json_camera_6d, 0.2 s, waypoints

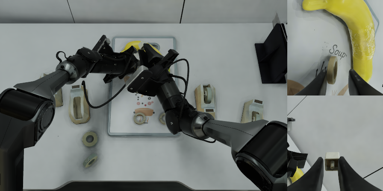R 6 -123 791, -38 -82 43, 57 -57 -59, 17. L -28 -97 950, 62 -3 79, 61 -61 -50, 26. Camera 875, 0 -41 -91
{"right": {"position": [0.006, -0.123, 0.791], "rotation": [-0.730, -0.026, -0.683, 0.570, -0.574, -0.588], "gripper": 0.017}, "left": {"position": [-0.028, -0.097, 0.950], "rotation": [-0.496, -0.792, 0.356, 0.613, -0.609, -0.503], "gripper": 0.026}}

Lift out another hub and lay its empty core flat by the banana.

{"right": {"position": [0.006, -0.123, 0.790], "rotation": [-0.728, -0.018, -0.685, 0.569, -0.574, -0.589], "gripper": 0.000}, "left": {"position": [-0.029, -0.097, 0.949], "rotation": [-0.505, -0.787, 0.354, 0.608, -0.615, -0.502], "gripper": 0.027}}
